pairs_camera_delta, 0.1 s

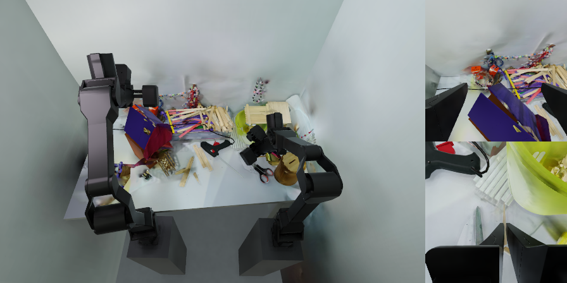R 168 33 976, -35 17 92, 76 -52 38, 2. L -249 -148 729, 2 -25 97, 100 1 -2, 86. Camera 863, 2 -56 -83

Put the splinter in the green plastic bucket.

R: position x=+0 y=-5 z=-16 rotation rx=+0.7 ry=-0.2 rz=+0.2 grip=-2 | L: position x=+0 y=+0 z=+0 rotation rx=+0.1 ry=+0.0 rz=+0.0
